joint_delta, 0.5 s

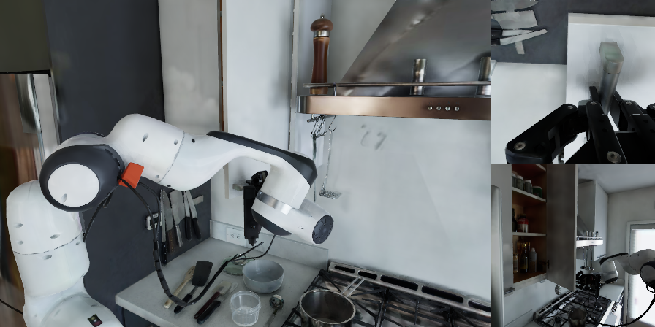R joints 1 -6 -37 -124 85 83 -32, 534 -59 534, 45 89 2, -4 0 100, 16. Camera -243 -602 822, 79 57 -23, 58 -81 0

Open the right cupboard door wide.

R468623470626497352534484
